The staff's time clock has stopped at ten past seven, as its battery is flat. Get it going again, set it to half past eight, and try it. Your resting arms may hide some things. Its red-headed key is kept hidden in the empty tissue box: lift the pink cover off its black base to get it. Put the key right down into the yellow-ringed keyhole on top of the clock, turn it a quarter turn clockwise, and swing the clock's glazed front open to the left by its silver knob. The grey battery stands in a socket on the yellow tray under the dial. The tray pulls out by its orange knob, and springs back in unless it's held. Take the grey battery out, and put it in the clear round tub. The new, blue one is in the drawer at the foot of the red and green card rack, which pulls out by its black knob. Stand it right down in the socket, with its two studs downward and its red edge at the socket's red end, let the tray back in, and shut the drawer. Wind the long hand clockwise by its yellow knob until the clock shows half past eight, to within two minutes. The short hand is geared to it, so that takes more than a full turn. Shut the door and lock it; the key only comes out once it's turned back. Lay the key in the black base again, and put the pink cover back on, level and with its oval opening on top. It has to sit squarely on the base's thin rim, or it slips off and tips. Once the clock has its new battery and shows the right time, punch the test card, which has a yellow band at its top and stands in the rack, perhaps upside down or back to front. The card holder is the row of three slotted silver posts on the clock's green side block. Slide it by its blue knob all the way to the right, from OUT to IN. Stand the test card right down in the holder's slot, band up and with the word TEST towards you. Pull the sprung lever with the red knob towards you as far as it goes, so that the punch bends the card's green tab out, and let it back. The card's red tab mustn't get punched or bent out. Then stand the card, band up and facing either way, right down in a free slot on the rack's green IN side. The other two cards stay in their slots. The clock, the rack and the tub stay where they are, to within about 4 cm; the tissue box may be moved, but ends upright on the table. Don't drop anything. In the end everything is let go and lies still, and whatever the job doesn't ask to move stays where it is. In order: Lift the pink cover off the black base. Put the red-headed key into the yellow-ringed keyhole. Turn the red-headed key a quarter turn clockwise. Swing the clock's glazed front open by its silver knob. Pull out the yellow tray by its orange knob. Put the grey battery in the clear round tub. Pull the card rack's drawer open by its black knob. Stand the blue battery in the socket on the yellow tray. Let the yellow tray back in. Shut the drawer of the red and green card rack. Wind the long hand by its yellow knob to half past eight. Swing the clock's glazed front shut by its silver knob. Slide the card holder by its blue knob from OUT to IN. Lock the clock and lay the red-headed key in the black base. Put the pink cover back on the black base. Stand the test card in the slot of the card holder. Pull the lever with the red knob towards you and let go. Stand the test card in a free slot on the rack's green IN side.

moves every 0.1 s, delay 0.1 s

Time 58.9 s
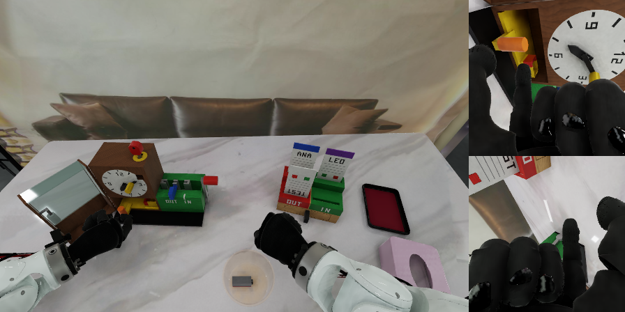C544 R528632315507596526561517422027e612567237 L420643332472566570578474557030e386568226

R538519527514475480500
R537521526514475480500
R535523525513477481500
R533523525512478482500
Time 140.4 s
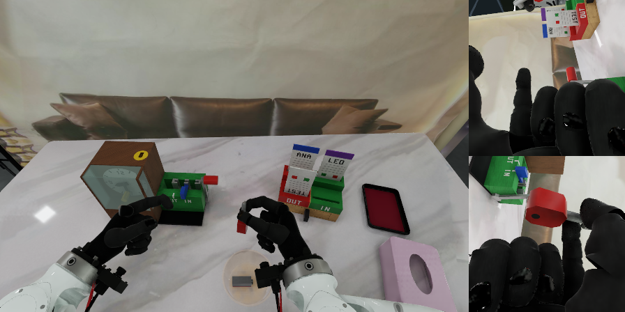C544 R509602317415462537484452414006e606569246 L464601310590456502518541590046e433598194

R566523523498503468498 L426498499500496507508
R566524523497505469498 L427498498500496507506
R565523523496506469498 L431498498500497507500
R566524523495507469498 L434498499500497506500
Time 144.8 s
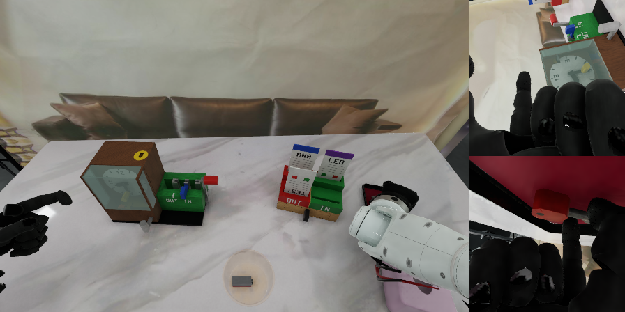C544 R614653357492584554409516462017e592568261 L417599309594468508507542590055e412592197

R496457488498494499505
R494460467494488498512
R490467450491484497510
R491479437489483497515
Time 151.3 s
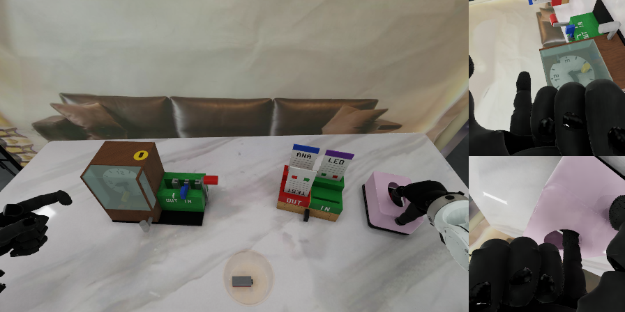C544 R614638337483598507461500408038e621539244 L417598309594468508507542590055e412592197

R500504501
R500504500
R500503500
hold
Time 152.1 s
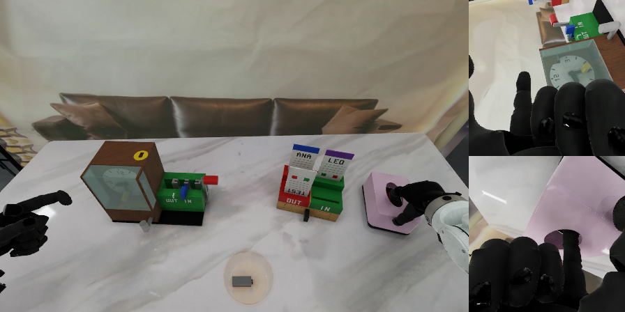C544 R613639337483598507462500408043e620539245 L417598309594468508507542590055e412592197

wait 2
R503500500500500499510
R505500500500500499510
R504493501500500500505
R502485502
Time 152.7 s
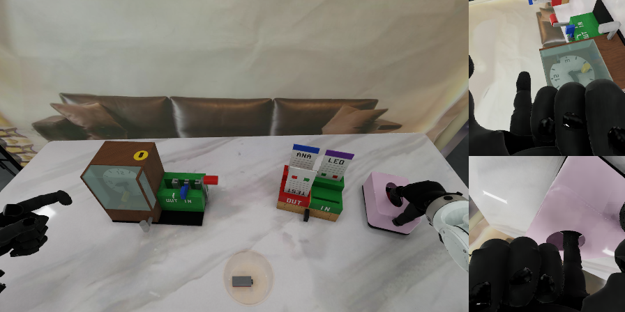C544 R615638337483598507462500408050e621539244 L417598309594468508507542590055e412592197

R500478502
R499476501
R499484500
R499494500
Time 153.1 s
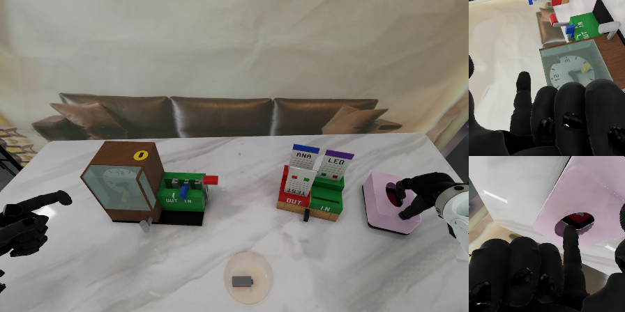C544 R615630338483598508462501408050e622536241 L417598309594468508507542590055e412592197

hold
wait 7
R491493500501499503500
R481486501502499506500
R463474503505497511492
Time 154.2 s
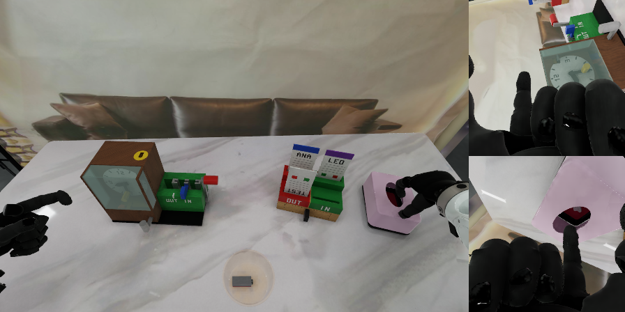C544 R612629337481598508462500407050e623535240 L417598309594468508507542590055e412592197

R449465505508496515492
R438462508509495517489
R434462510509495518493
R431468513509495518492
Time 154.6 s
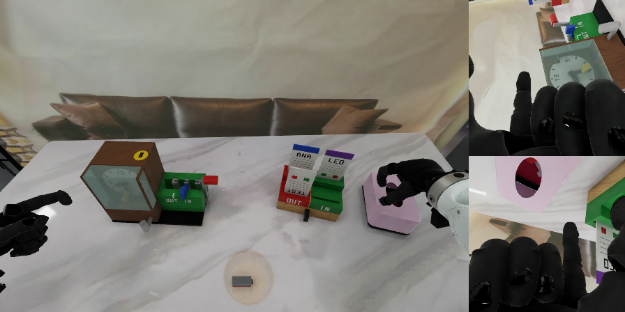C544 R588614340457589516468502405037e624534238 L417598309594468508507542590055e412592197

R429474516510495518495
R430488519508495517500
R433497522507495515500
R451503519504497509500
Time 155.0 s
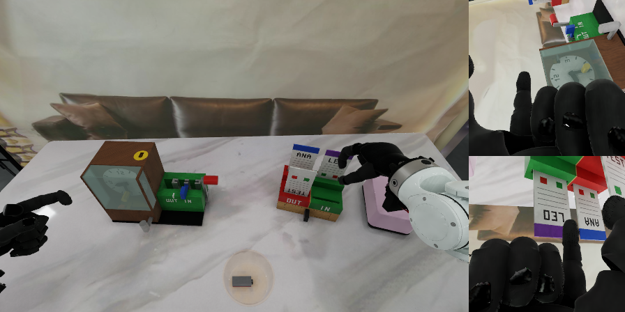C544 R564607346437574523472506404031e621536244 L417598309594468508507542590055e412592197

R466504513501498503500
R485503507
R495501503
R502501501
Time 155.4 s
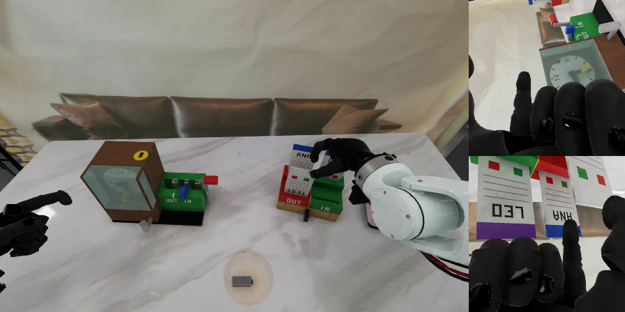C544 R552608351433571522475506403031e616540252 L417598309594468508507542590055e412592197

hold
hold
R501509501
R501515501
R499516499
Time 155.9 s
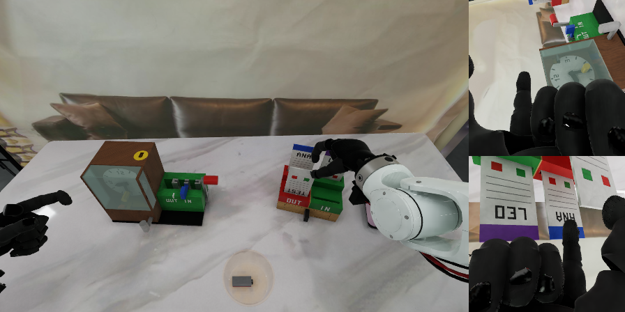C544 R553609351433571523474507404031e615540253 L417598309594468508507542590055e412592197

R497513499500501500492
R496511500500501500492
R495510500
R497507501
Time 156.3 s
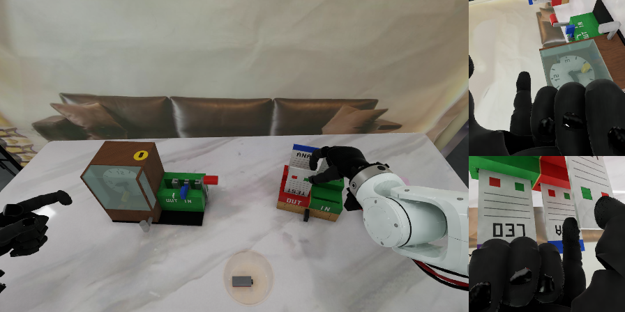C544 R552614351433571524473507404023e614543254 L417598309594468508507542590055e412592197

R496502502500500500485
R494499503500500500485
R493497503
R495498502500500500496
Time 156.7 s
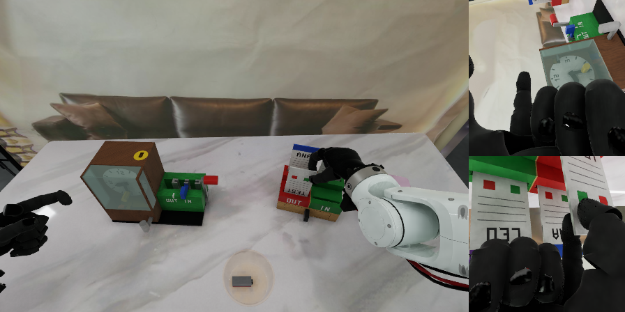C544 R550615351433571523473506404004e613544255 L417598309594468508507542590055e412592197

R498498501
R498499501
hold
hold
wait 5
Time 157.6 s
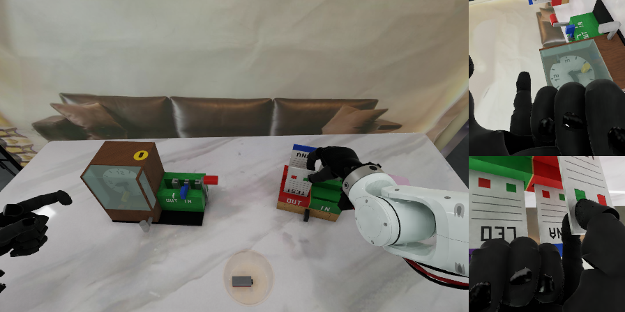C544 R549615352433571523473507404001e613543256 L417598309594468508507542590055e412592197

R501489500
R501479500
R500473500
R500473500
R500484500
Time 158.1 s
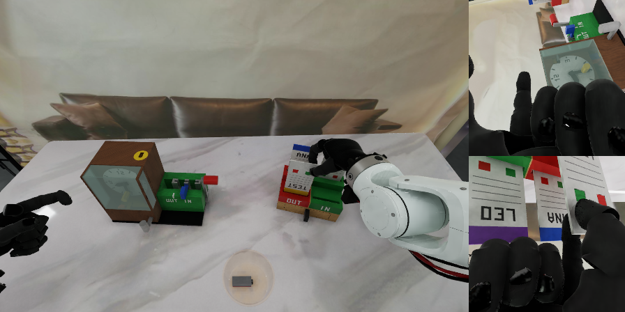C544 R549607352433571523473506404001e614541255 L417598309594468508507542590055e412592197

R501494500
hold
hold
R491497494499500505500 L507496505501502502494
R481494489498500510500 L513493510501503505494
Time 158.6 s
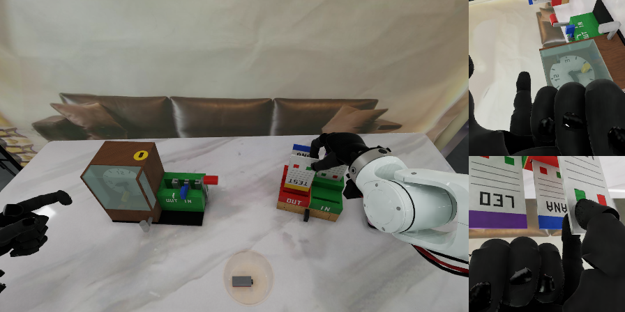C544 R548604352432570524473506404001e615540254 L418599309595468507507542590055e411592198

R461489481497501519500 L525485519501506509481
R448487474496502526500 L534479526502508512484
R436487468495501530500 L539474529503509513487
R431488466494501532500 L539474529503509513493
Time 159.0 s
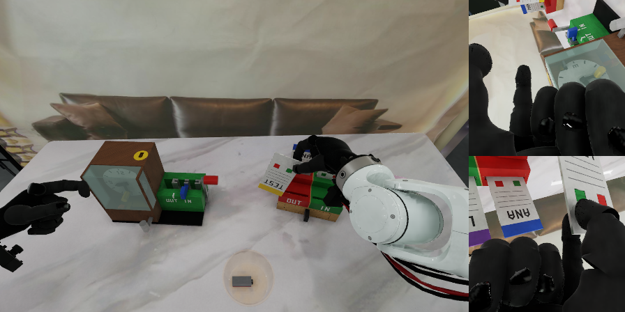C544 R533599345416548523470493405001e614544254 L428594317598481499509543590033e409591204

R429490465493501533500 L530479523502507509500
R428491465493501533500 L520483516502504504500
R428495466494501533500 L509492508
R427498467494501533500 L504496503
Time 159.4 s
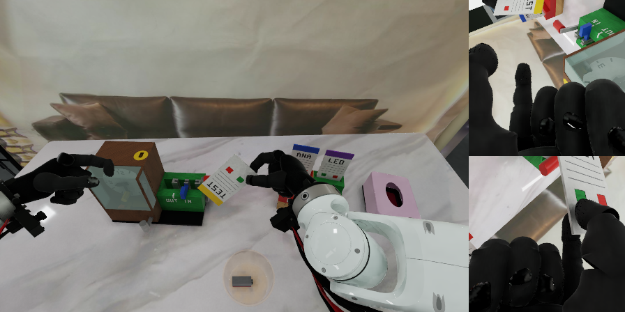C544 R502593330403501524477470407001e604559257 L439587325599491491512542590028e406590213

R432503470493501529500
R436503472493501526500
R452503479496501515500e461535496
R466504485498500506500e471524495
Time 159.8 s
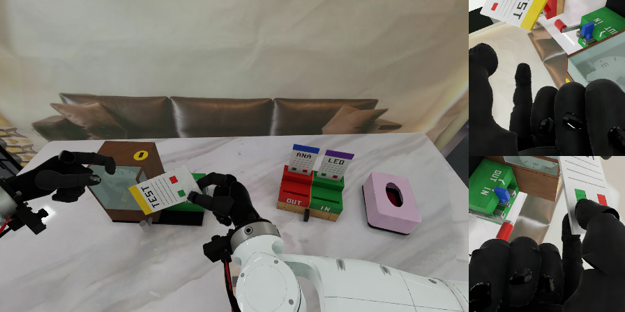C544 R479592321408471525488458410001e590572259 L439587325599492491512542590028e406590214

R485503494
R495503498
R501502501
hold
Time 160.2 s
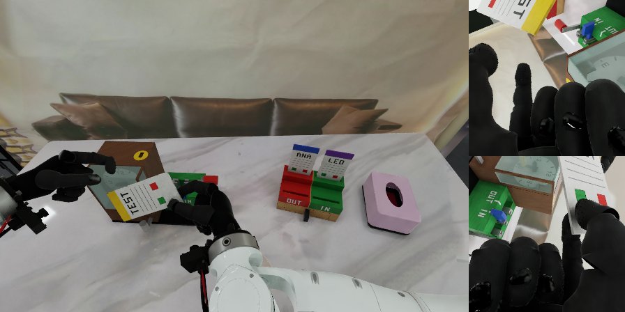C544 R473593318409468526490457410001e583578258 L439586325599492491512542590028e406590213

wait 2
L505508495
L509514492500499501500
L509514492
L508511493
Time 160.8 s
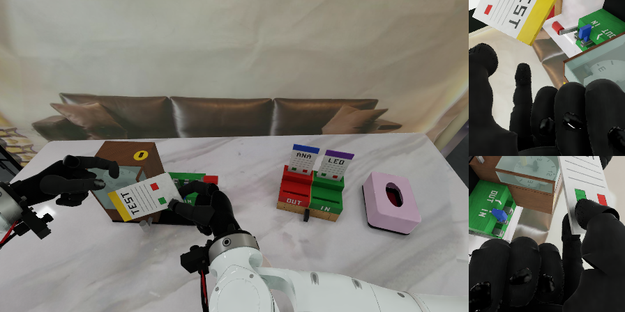C544 R473593318409468526489457410001e583578258 L441589324599493492510542590028e407591211

L507510493
L507510493
L505508495
L504506496
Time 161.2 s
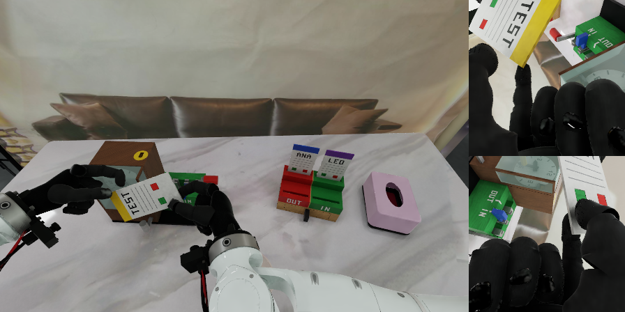C544 R473593318409468526489457410001e583578258 L443593321599493492510542590028e409592209

L504506496
L505507496
L505507496
L504506496
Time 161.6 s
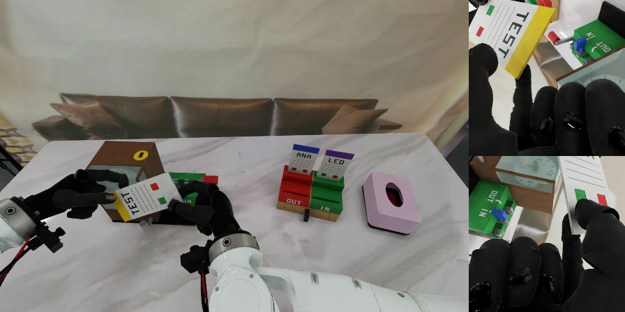C544 R473593318409468526489457410001e583578258 L445595320599493492510542590028e410592208

L502503497500500499473
L501502499500500499473
hold
hold
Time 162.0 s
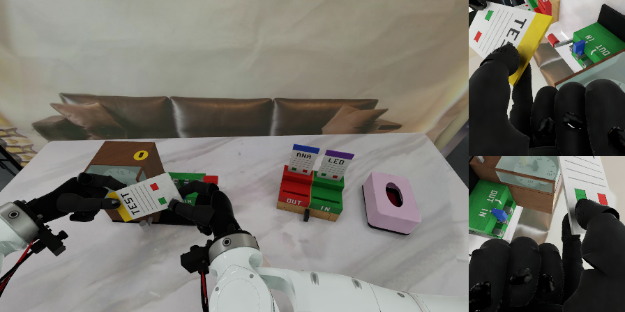C544 R473593318409468526489457410001e583578258 L445596320599492492510542590001e410592207

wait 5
R500500500500500500528
R500500500500500500528
R500500500500500500518
hold
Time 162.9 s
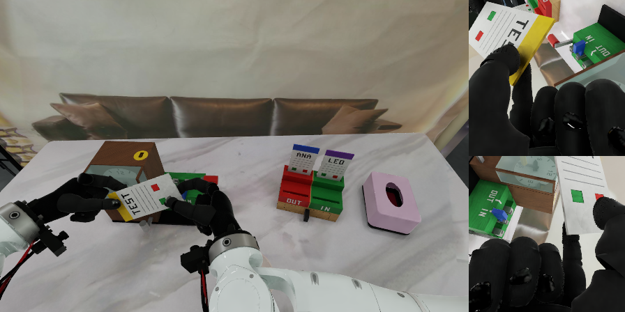C544 R473593318409468526489457410024e583578258 L446596320599492492511542590000e410592207

hold
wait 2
R510497500
R519494500
R525492501
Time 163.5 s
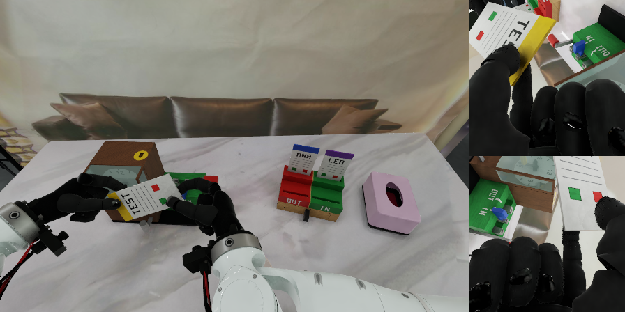C544 R476593318409469526489457411025e586577258 L446596320599492492511542590000e410592207

R524491501
R515494501
R505497501
hold
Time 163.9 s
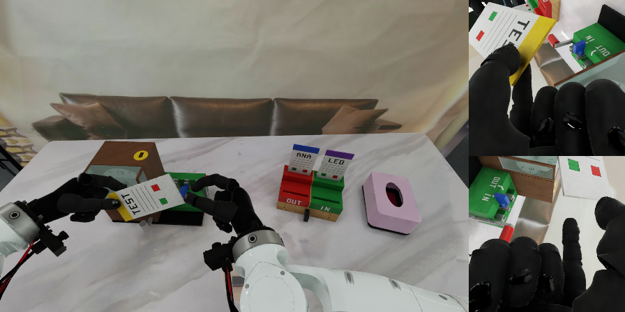C544 R482591318409469527489457411025e592574256 L446596320599492492511542590000e410592207

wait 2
R505503498502498494500 L503498503501501506500
R510508495503497488500 L506497507502502512500
R519518492505494478507 L511492515505504522500
R524523488508492470507 L514490520506506530500
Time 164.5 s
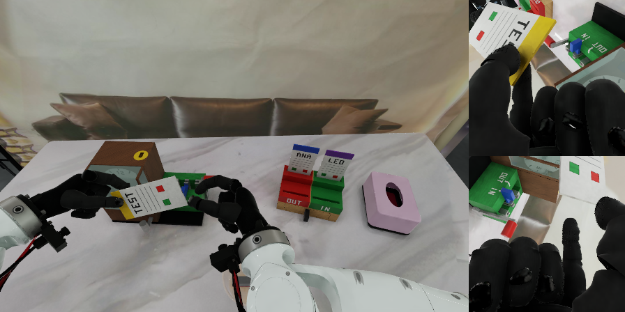C544 R486594316403484520487463408028e597570256 L448597322599509490506542591000e407590212

R530526488509491466509 L517485523507508535500
R530527486509490465507 L518485525507508537500
R532527486509490464508 L519483525508508537500
R531527486509491464505 L519483525508508536500
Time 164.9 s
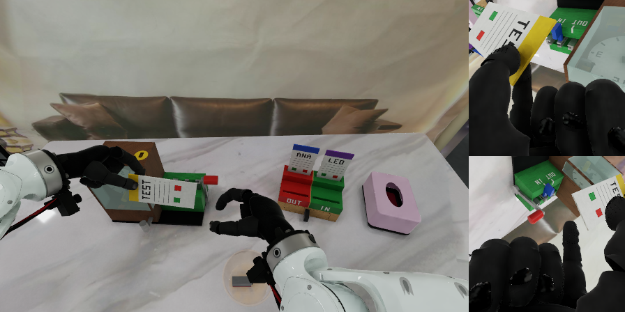C544 R496604311404525509486481403037e604560256 L453595330583552483496536593000e401584225

R529526487509491466500 L519483526508508536500
R527525487508491467500 L520484527508508536500
R524521489505494478500 L520485527508508536500
R519516491503497489500 L523486527508508535500
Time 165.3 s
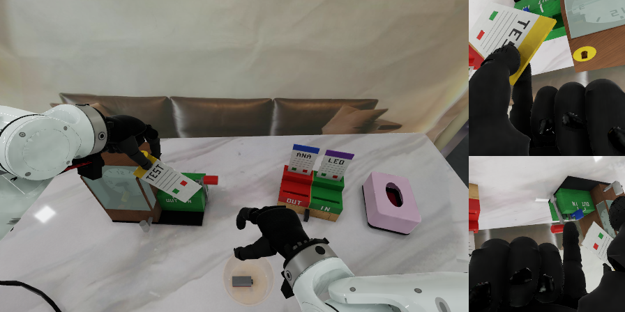C544 R507615306425566504493498400039e608551258 L459591340543589482490524597000e401575245

R512511495501499495500 L524488527508508535500
R505505498 L524491526507508535500
L524495525506508536500
L524499526506508536500
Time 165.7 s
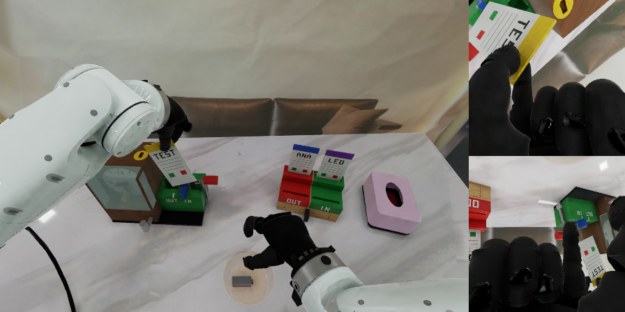C544 R511618304429570503495500400039e609550258 L467589352484598490492508599000e414566264

L523509523505506528500
L520517520504504520500
L512522511502502510500
L506522504500501503500
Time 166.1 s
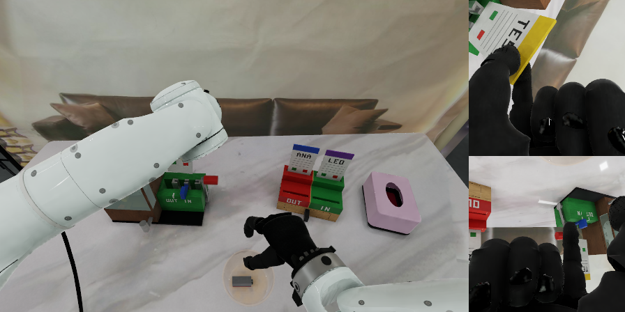C544 R511618304429571503495500400039e609550258 L475595359455589498497501600000e426563272

L500514501
L499507500
hold
hold
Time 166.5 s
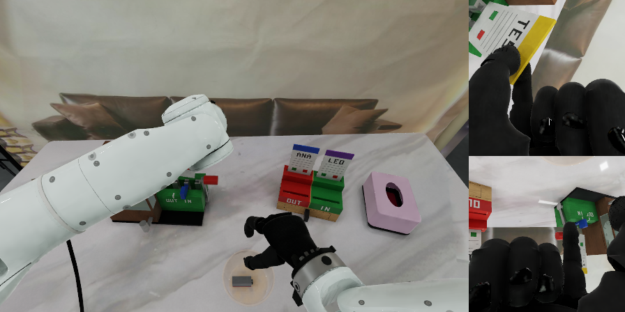C544 R511618304429571504495500400039e609550258 L474598360454589497497502600000e428564272

hold
L501505500
L501510500501499499500
L501512499
L501511499
L501510499
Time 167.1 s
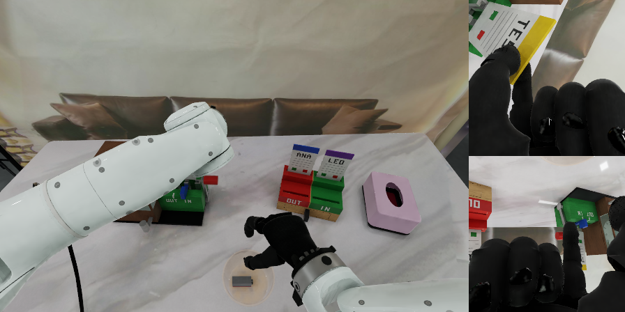C544 R511618304429571504495500400039e609550258 L475602360455589498496501600000e428565271

L500510500
L502507500
L505503499
L501502499500500496500
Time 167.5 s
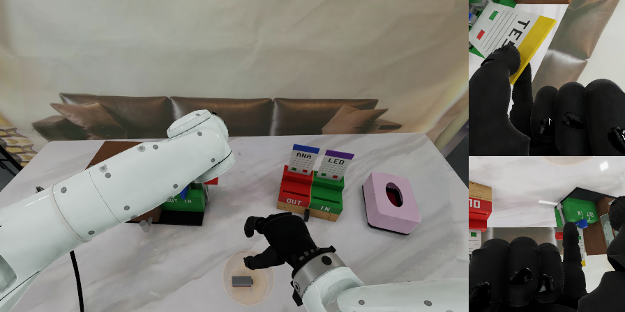C544 R511618304429571504495500400039e609550258 L475605360455589498496501600000e429566271

L494503500499500493500
L487504501499499491500
L486504501500499491500
L489512500500499494500
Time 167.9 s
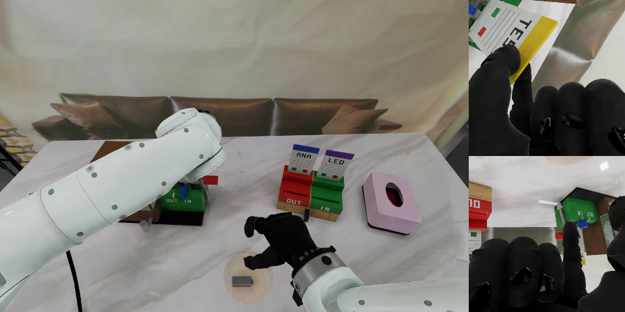C544 R511618304429571504495500400039e609550258 L474605360464593497497502600000e426567269

L493517500
L496521499
L497520499
L498514499
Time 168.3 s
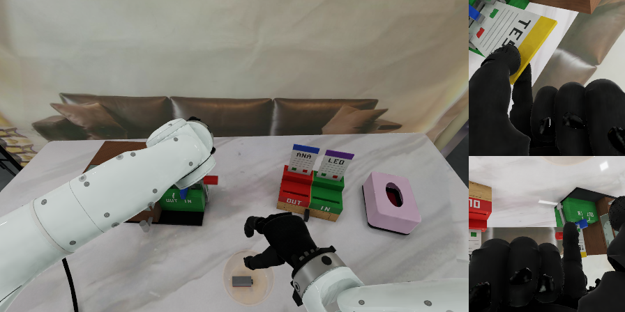C544 R511618304429571504495500400039e609550258 L472612360468595497496501600000e424570267

L499511499
L500510500
L500511499
L500509499
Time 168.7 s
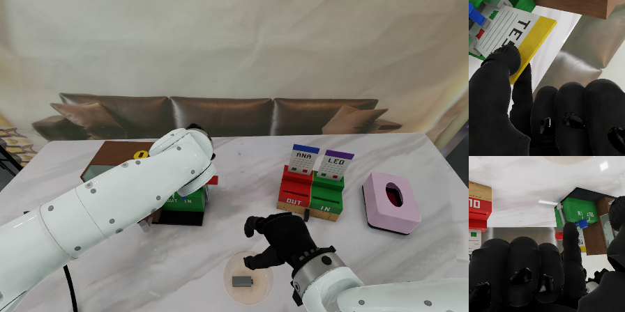C544 R511618304429571504495500400039e609550258 L472616360468595497496502600000e425571266

L500506500
L501505500
L502506500
L502508500
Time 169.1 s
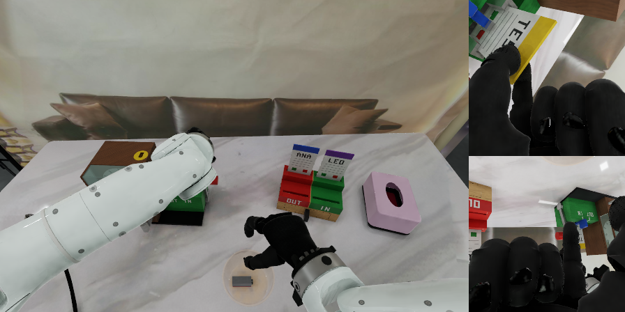C544 R511618304429571504495500400039e609550258 L472618360468595497496502600000e425572266

L501505500
L501502499
hold
hold
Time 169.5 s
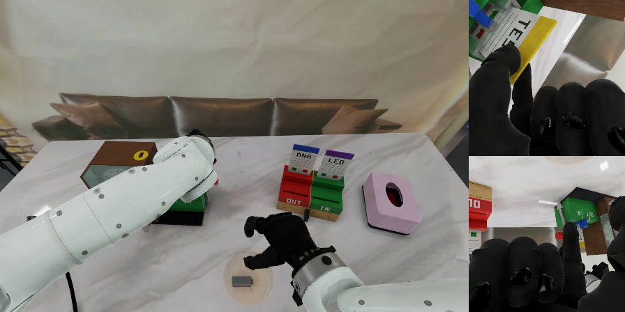C544 R511618304429571504495500400039e609549258 L472620360468595497496502600000e426572265

hold
R497498508 L498498499500500500525
R493496516 L496495499500500500525
R485492532 L498486500500500500517
R479489543 L500478501
R475486555 L496469498499500499505
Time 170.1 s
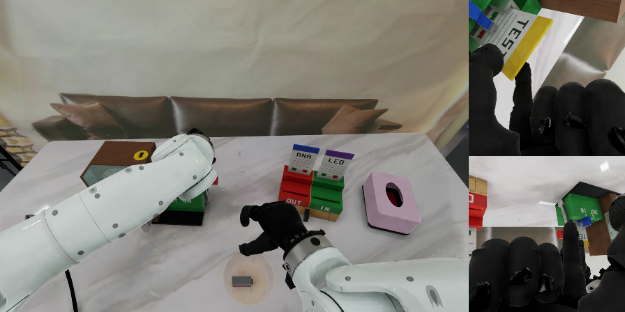C544 R508617313430571503495499400039e605549262 L472617359468595497496502600022e424572265

R473486559 L488465494497500500500
R473488562 L467463485495499501511
R473491562 L453463476493498500510
R475501556 L441466469492497501515
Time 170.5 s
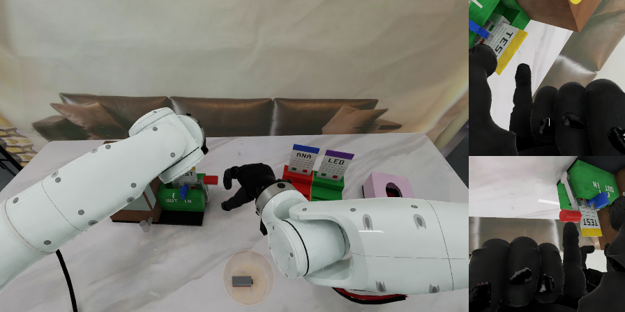C544 R498613336429571503495500400039e593547272 L466605353468594489496510599031e417568265

R478509550 L440469465492497501511
R485515533 L440477461492498501514
R491518519 L440482458492498502511
R495513506 L442493452491497502509
